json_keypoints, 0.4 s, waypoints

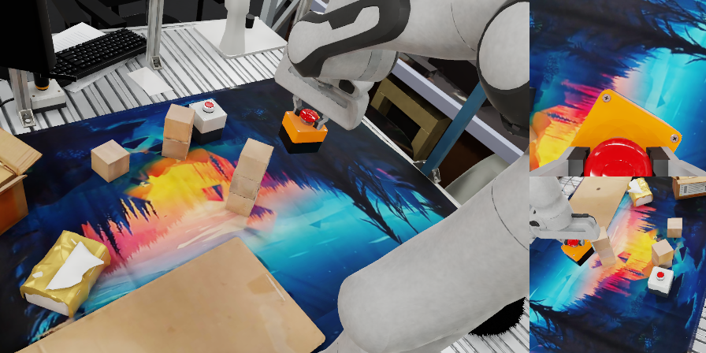R 429 -167 251, 0 2 -100, -96 -29 -1, 39. Camera -73 446 789, 50 -54 -68, -55 -80 23
{"arm": {"points": [428.5, -169.3, 370.9, 457.4, -157.9, 251.3, 400.6, -175.2, 250.7]}}

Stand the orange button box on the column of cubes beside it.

{"arm": {"points": [425.3, -149.2, 441.9, 445.6, -133.1, 321.9, 404.2, -164.2, 321.9]}}
